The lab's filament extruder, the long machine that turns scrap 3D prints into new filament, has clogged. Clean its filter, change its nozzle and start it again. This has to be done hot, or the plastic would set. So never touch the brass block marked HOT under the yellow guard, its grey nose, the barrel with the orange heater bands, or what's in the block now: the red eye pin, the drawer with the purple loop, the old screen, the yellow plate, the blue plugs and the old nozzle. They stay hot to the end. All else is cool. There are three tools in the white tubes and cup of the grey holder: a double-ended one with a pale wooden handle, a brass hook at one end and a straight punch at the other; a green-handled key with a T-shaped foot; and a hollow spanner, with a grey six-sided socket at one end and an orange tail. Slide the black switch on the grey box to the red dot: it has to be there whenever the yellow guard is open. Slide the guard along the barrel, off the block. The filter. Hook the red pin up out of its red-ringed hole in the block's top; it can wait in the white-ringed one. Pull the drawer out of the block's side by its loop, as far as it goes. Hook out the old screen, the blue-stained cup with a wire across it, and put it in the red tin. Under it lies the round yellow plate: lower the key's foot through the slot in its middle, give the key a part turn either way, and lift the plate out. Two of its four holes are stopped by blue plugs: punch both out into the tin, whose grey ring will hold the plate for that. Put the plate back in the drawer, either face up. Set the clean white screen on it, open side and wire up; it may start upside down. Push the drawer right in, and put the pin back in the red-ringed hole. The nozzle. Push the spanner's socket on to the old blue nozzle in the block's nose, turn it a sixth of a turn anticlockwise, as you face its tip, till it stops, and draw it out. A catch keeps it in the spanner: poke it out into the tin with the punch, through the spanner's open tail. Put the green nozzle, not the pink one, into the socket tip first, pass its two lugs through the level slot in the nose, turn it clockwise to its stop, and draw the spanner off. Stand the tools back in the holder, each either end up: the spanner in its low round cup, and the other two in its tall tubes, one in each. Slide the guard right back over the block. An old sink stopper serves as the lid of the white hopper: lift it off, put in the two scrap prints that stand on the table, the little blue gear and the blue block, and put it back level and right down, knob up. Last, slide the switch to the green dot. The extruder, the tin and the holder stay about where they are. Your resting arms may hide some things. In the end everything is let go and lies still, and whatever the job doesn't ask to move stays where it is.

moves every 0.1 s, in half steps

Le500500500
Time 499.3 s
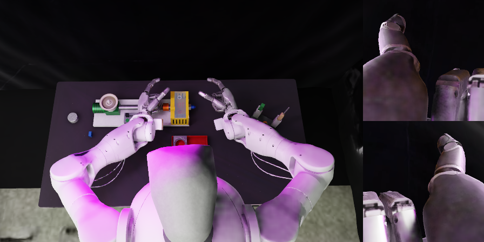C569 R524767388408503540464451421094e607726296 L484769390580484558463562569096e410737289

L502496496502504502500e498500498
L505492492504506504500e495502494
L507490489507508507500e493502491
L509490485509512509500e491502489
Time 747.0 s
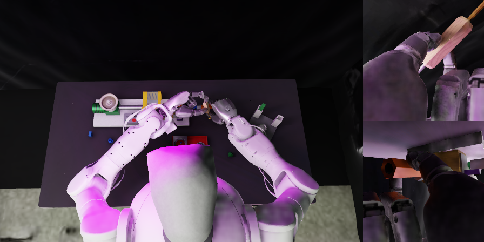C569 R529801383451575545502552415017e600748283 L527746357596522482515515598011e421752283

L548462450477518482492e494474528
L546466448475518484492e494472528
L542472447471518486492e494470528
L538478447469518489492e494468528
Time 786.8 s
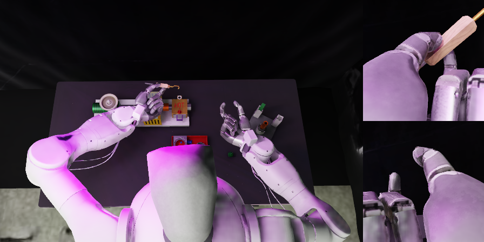C569 R548754364476447581588452495033e616744251 L480752385555450567567575500010e403706296

R521560484455508531500e495508465
R520558480457506531500e495506465
R516556477462506529500e495506467
R510550475466504527500e494504469
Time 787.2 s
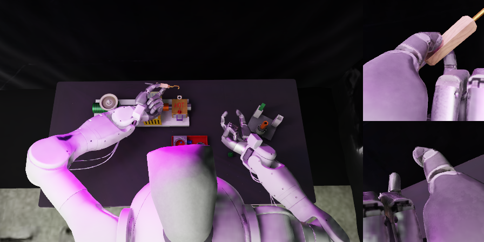C569 R552766360489470595596473502033e615745244 L480752385555450567567575500010e403706296

R508544475468504525500e494502471
R506536474472504522500e496500474
R504532476474502520500e496500476
R502526478478502518500e496500480
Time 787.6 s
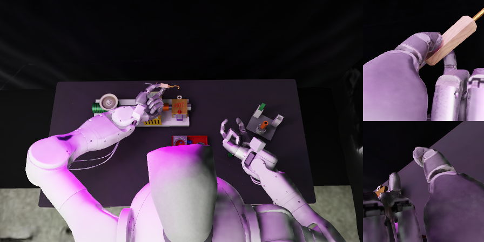C569 R553773355495489599599490504033e614745239 L480752385555450567567575500010e403706296

R502520480483502515500e497500482
R501516484487500511500e497498486
R501512490491500507500e499500492
R500506494496500506500e498500496
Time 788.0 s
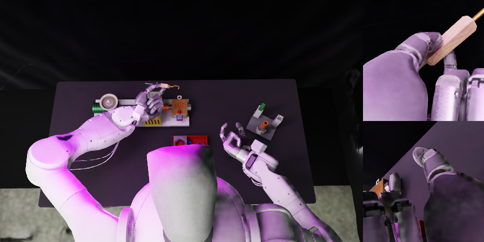C569 R553776352496497600600498504033e614745237 L480752385555450567567575500010e403706296

Re500500498
hold
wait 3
R512506501496504500500e502498498
R544522506484510499500e506492495
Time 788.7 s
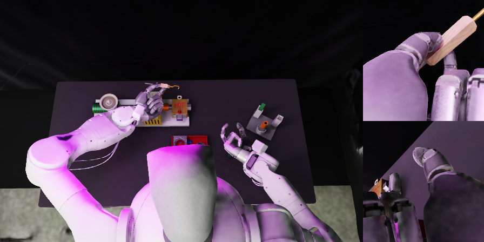C569 R555778352498501600600499502033e615744236 L480752385555450567567575500010e403706296

R580538508472518498500e511484491
R604548502464522499500e517476489
R613548495460524501500e519472487
R607538489462522503500e517472489
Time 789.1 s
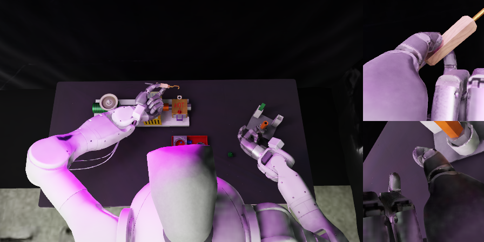C569 R577787352514527595599499486033e618740234 L480752385555450567567575500010e403706296

R591528485468518503500e515474491
R569518486476512504500e513478493
R541508489486508503500e508486497
R516502495494502500500e502496498
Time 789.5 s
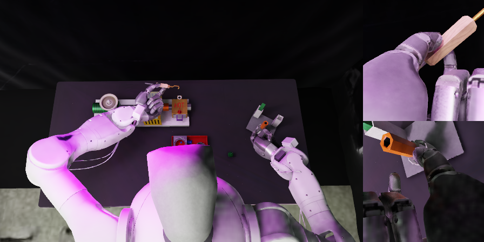C569 R589790350521542588598498478033e620736232 L480752385555450567567575500010e403706296

hold
hold
hold
hold
R503504510
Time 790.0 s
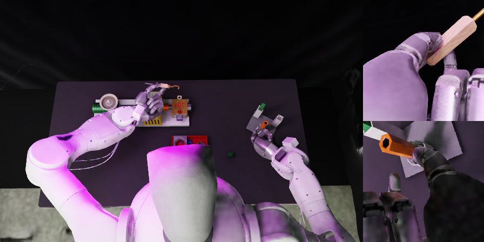C569 R590790350521542588598498478033e620736233 L480752385555450567567575500010e403706296

R507506519502502498500
R506508523
R506508523e485526513
R503504514e484524503
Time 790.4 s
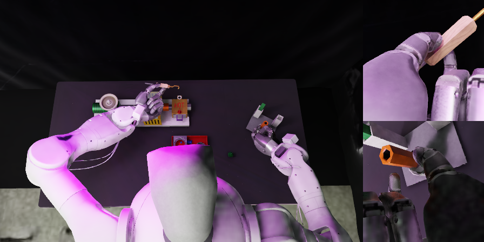C569 R591792354522541589597497477033e618740236 L480752385555450567567575500010e403706296

R501504512
R503506514
R503506514
R503506512
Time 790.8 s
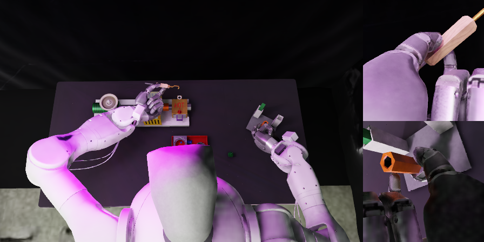C569 R592793357522541589597497477033e617742238 L480752385555450567567575500010e403706296

R503506510e488518505
R501504508e486518501
R500502506
R500500502502500500466
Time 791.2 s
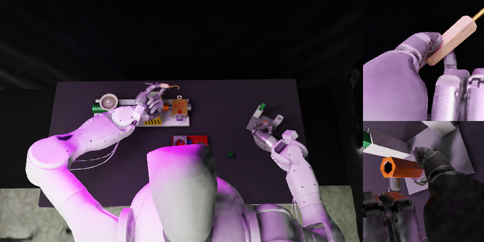C569 R592794358522541589597498477025e615744238 L480752385555450567567575500010e403706296

R500500500500500500466
R500500500500500500485
R500500500500500500485
R500500500500500500485
R500488500
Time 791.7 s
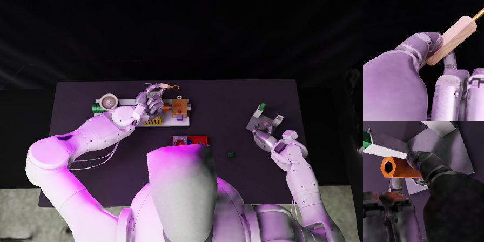C569 R592793358522541589597498477018e615744238 L480752385555450567567575500010e403706296

R500476500
R502482500
R502484500
R500476500
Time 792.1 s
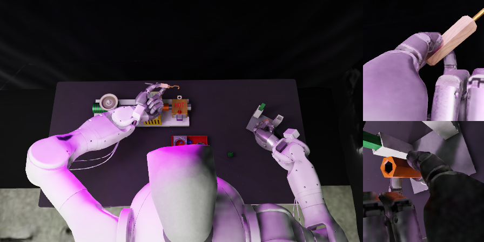C569 R592789358522541589597498477018e616743238 L480752385555450567567575500010e403706296

R500482500e498500496
R502494500e494506496
hold
hold
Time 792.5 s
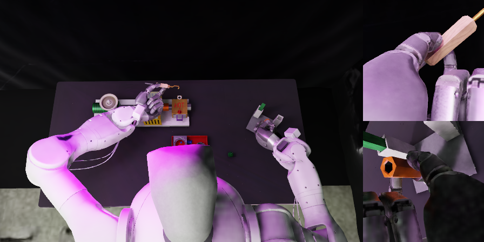C569 R592787358522541589597498477018e616743237 L480752385555450567567575500010e403706296

hold
R487496489502492498490e505494492
R449490462508474497490e514476475
R404484426510456497490e523456462
R376480398508446501490e527444460
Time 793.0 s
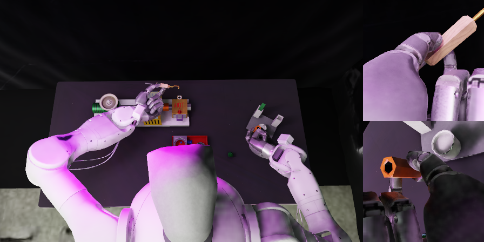C569 R577784347501535594600497501018e619737232 L480752385555450567567575500010e403706296

R378482394506448504490e525446468
R416490423502464504490e515462483
R467496467500486502490e506484495
R495498494
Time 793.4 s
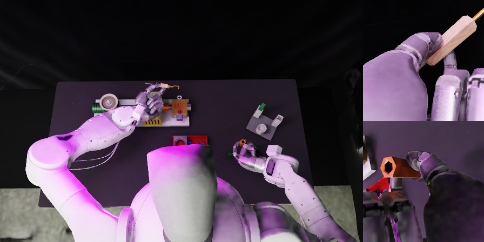C569 R563782335480534592598498521018e622730228 L480752385555450567567575500010e403706296

hold
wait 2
R471520464494490498490e506490500
R420554393484470495490e512472497
R414556377482468495490e512470497
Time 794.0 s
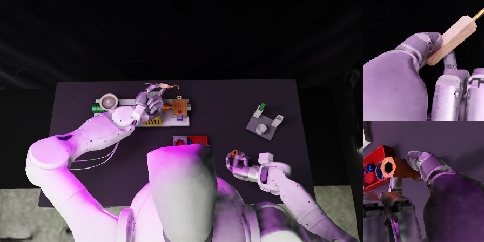C569 R553789321470540586594498534018e623727228 L480752385555450567567575500010e403706296

R459524436490484497490e506484498
R493504487
hold
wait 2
R503502508500498500490
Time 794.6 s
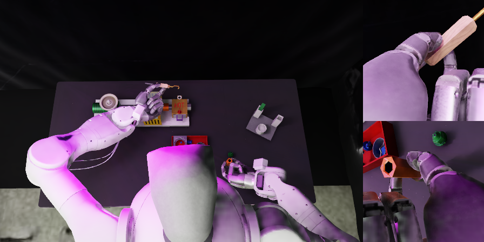C569 R550791317466543584592498538018e624726229 L480752385555450567567575500010e403706296

R507502515500496500490
R508500521500494502490
R508500525500492502490e520480548
R508500525500492500490e522474554
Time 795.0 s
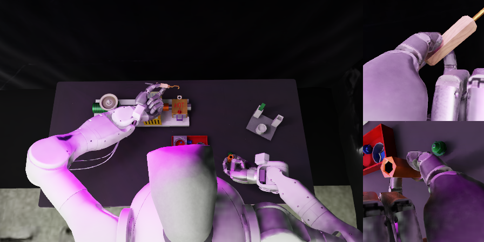C569 R552791321462543582590499543018e626725235 L480752385555450567567575500010e403706296

R512500525500492498490
R510500525500492500490
R510500525500494502490
R510502525500494502490e509488539
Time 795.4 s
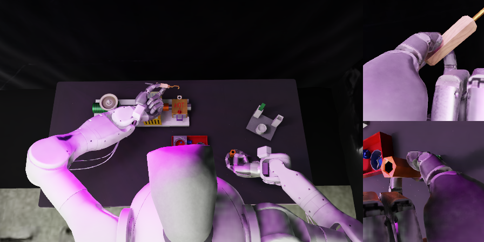C569 R554792326457543580588499547018e627725240 L480752385555450567567575500010e403706296

R508502525502492500490e511484543
R507508519
R503516508
R500516502e501500514
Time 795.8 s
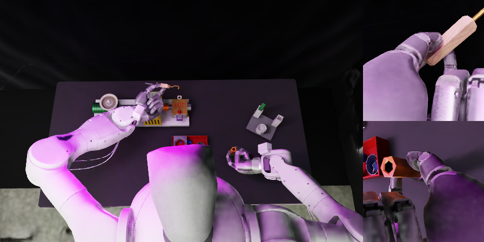C569 R555794329455542579587498550018e627725245 L480752385555450567567575500010e403706296

R498514500e505492518
R502512502
R500512502
R498512500
